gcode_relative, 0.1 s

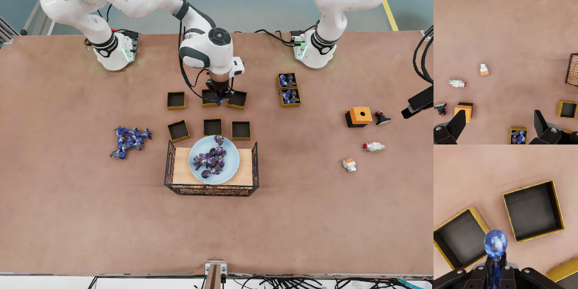R 277 30 82, -3 2 -100, 48 88 0, 13. L 573 511 460, 4 -9 -100, 12 -99 9, 89. Camera 825 29 934, -35 -2 -94, 0 100 -2

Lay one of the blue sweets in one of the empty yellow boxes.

T1 G91 G1 X-2.5 Y8.6 Z-1.2 A0.1 B0.0 C1.4 S0.4
